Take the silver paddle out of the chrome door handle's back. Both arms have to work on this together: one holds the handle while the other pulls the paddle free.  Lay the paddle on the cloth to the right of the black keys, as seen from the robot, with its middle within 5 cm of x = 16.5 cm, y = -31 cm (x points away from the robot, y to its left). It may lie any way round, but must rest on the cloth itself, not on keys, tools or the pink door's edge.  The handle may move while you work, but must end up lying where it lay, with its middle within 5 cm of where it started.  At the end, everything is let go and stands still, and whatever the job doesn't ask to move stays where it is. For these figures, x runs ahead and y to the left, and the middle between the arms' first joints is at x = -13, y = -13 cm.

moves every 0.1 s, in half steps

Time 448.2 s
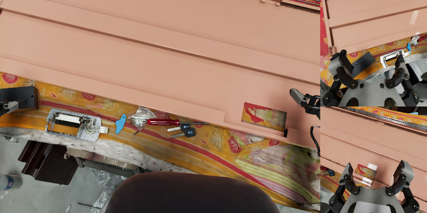C576 R606672313488556582599503512121e609686201 L409671313540561569587499450121e394675206

R476502501502494500460 L504502497500504502460
R451502502502490500460 L507504496500508502460
R431506500502484500461e519484484 L511508494501510504460e477470476
R426506497504484499480e526478480 L511512494499510504460e471460469
R427512495501484496492 L508516490497510507460
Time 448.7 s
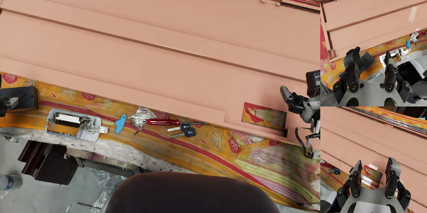C576 R594672313481553582598502521071e611684199 L411672312543561567583502445064e391671202

R448510497499488496500 L505508493499506504473
R448506497502488498500 L509508494501508504488e482470483
R438504497504486497500e511490496 L514512491501514506500e478464482
R423508494504482499500e512490498 L516518486498516509500
R448508495502488498500 L511512492499510504500
